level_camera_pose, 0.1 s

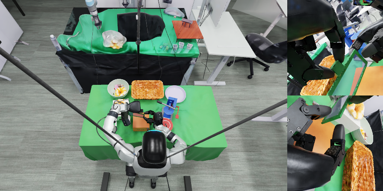R 16 1078 490, -98 -1 19, 18 22 96, 26, tips -3 70 125, 2 104 125, -40 49 63. L -44 1043 505, 4 95 29, -98 -2 18, 20, tips -13 -73 122, -11 -103 121, -51 -47 58. Camera 1265, 1 85 53, 100 -1 0
R504770372402499519518522596026t500500500i500500500m500500500 L489761376504595529402498518020t500500500i500500500m500500500

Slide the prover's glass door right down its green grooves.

R510770371402498518518522596034 L489760377504595530401499517007
